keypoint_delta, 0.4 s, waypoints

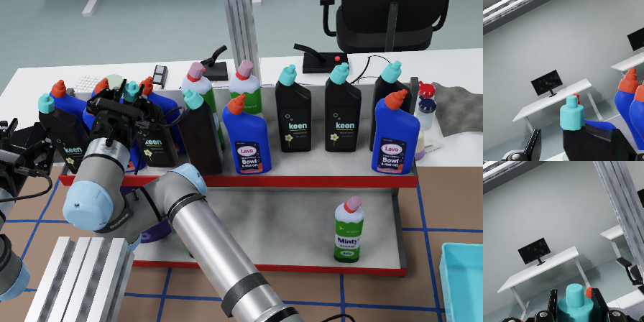R -301 593 750, 11 0 99, 90 43 -10, 33. L -512 618 688, 11 1 99, 90 43 -10, 63. Camera 1196, -10 74 66, 99 13 0

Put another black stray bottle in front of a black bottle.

R501489438530514497471486503 L502501546505501500497497501
